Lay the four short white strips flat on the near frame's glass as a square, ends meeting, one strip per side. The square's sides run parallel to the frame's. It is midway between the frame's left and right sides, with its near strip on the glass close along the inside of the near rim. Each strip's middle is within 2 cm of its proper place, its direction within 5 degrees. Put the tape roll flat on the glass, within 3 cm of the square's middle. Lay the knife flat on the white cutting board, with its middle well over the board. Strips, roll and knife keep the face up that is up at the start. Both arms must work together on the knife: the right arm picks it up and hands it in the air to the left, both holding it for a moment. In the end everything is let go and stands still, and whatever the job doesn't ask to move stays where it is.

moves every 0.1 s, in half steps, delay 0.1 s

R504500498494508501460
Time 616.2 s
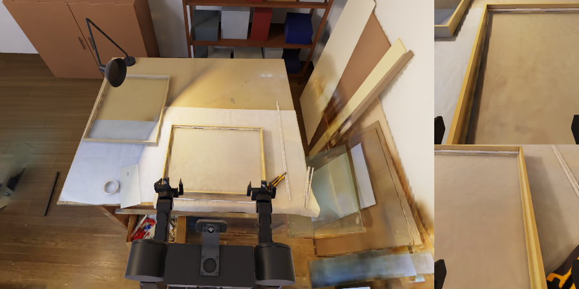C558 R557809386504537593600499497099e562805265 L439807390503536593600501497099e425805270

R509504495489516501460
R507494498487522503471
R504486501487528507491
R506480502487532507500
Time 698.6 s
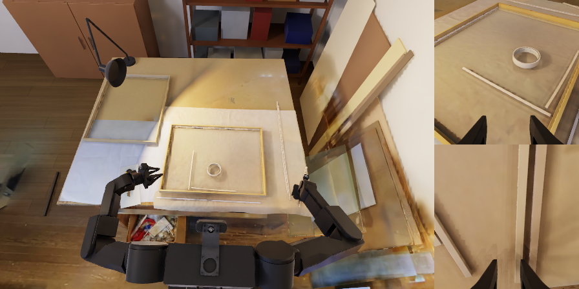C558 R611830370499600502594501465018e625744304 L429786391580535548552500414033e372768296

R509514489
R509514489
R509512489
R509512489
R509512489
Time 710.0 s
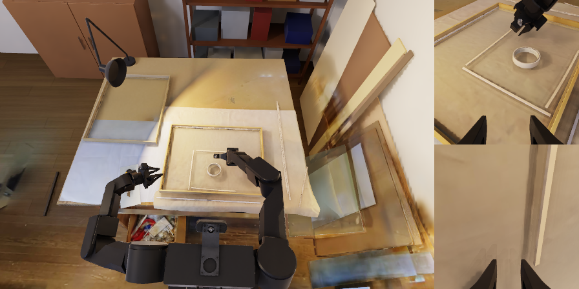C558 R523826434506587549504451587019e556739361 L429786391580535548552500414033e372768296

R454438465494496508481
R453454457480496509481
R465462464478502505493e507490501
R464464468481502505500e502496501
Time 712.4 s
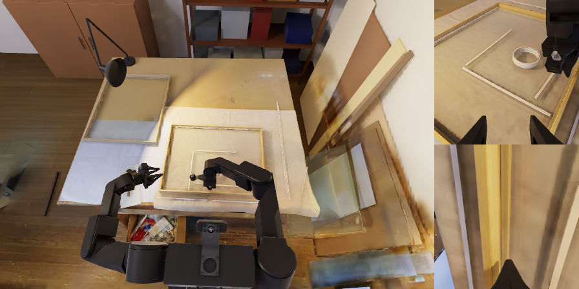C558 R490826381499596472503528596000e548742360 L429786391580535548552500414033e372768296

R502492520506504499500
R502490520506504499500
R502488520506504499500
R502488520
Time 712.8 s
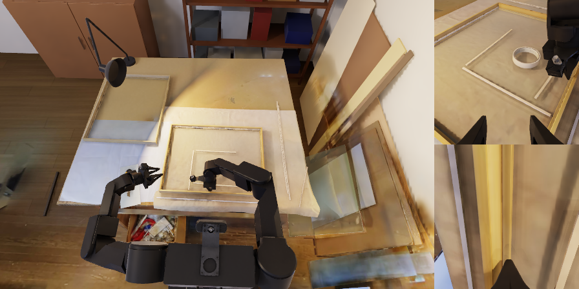C558 R490827381499596472504528596000e547742361 L429786391580535548552500414033e372768296

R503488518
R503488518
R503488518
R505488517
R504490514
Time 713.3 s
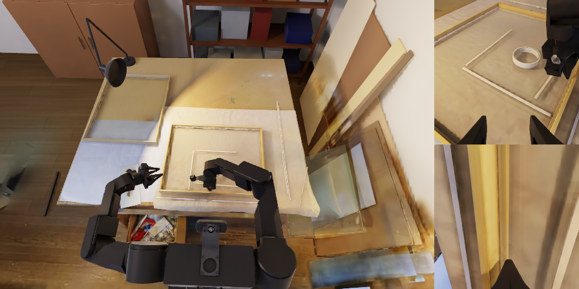C558 R490827381499596473505527596000e547742361 L429786391580535548552500414033e372768296

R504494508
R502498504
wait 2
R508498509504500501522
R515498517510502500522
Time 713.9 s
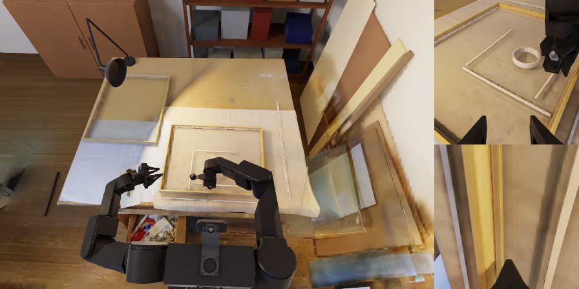C558 R490826383499597475505525597002e548741361 L429786391580535548552500414033e372768296

R527496524514504498517
R532496524514504498500
R526496513510502500500
R519502508507502501500
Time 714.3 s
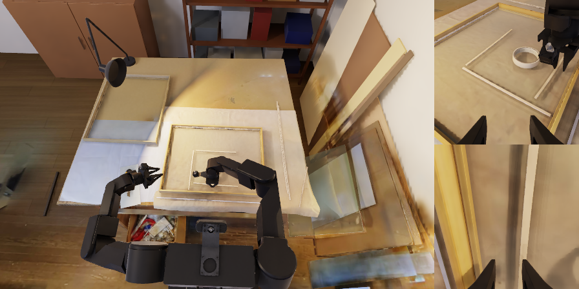C558 R495826388499599484508516598021e551739361 L429786391580535548552500414033e372768296

R513508506506500499500
R515508507506500499500
R512512502
R511516496
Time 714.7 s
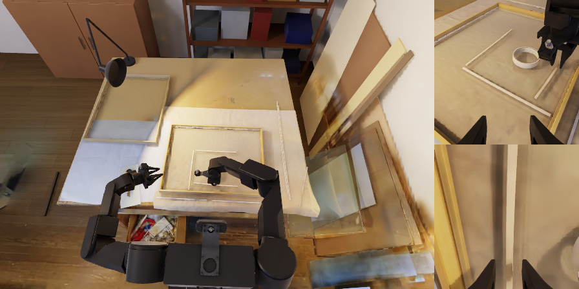C558 R496826391498599490509511599021e553739361 L429786391580535548552500414033e372768296

R507518495
R505520494
R504518495
R506522492
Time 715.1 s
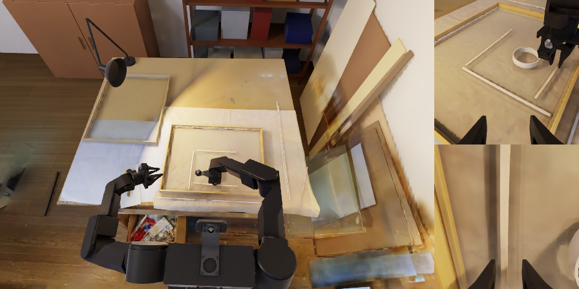C558 R497827392498600491509509599021e554739361 L429786391580535548552500414033e372768296

R503520490
R501518486
R498516486
R498516486
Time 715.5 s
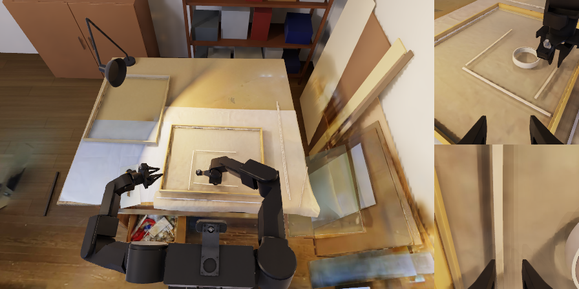C558 R498827392498600491509509599021e553739361 L429786391580535548552500414033e372768296

R498516486
R498516486
R499512489
R497506495
R497502497
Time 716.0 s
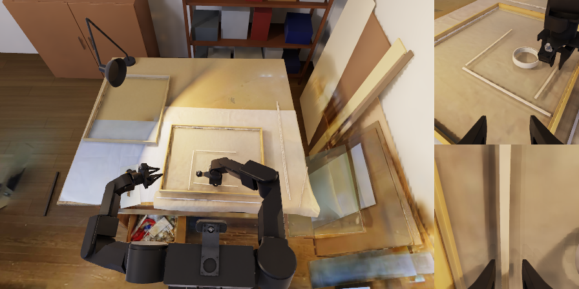C558 R498829391499599490509510599021e553740361 L429786391580535548552500414033e372768296

R497502497
R497502497500500500479
R497502497500500500479
R497502495500500500491
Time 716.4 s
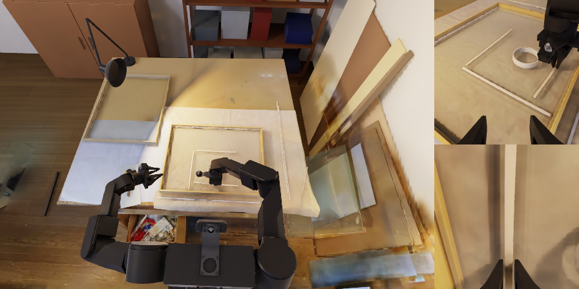C558 R498829391499599490509510599007e553740361 L429786391580535548552500414033e372768296

R498502496
R498502496
hold
R500494497
R500486497
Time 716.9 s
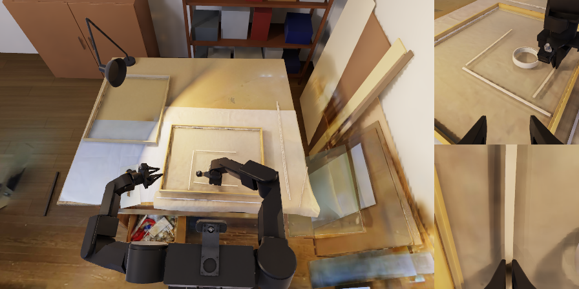C558 R498829391499600490510510599004e553740361 L429786391580535548552500414033e372768296

R494482488494498501496
R492476481489496501496
R491482482489496504496
R490488487491498505496
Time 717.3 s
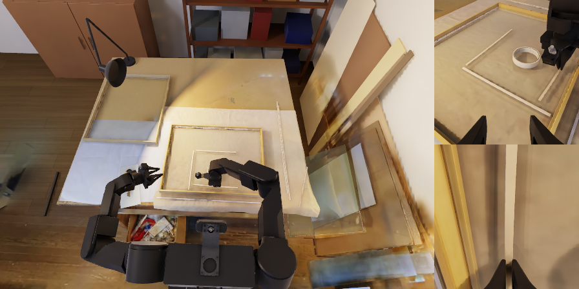C558 R497828387500599485508515599005e553740361 L429786391580535548552500414033e372768296

R492490488490500502496
R492492494
R491496495496500502496
R492498494495500503496
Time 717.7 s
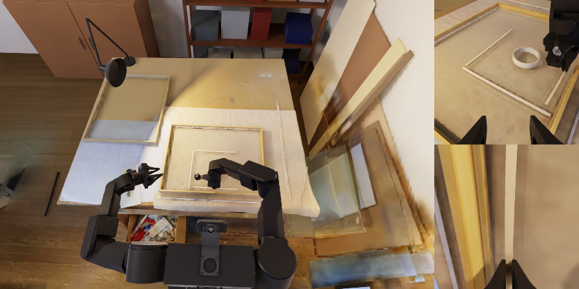C558 R496828384500598479506520598005e553740361 L429786391580535548552500414033e372768296

R492498491493500502496
R492496491492500501496
R493496497
R496496505
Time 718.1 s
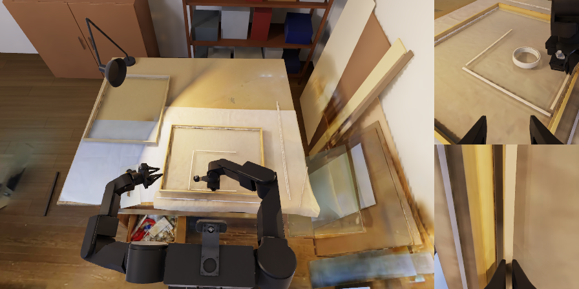C558 R495828381500597475504525597005e552741361 L429786391580535548552500414033e372768296

R501496506
R501496506
R501496506
R501496506
R501496506
R501496506
R499496504
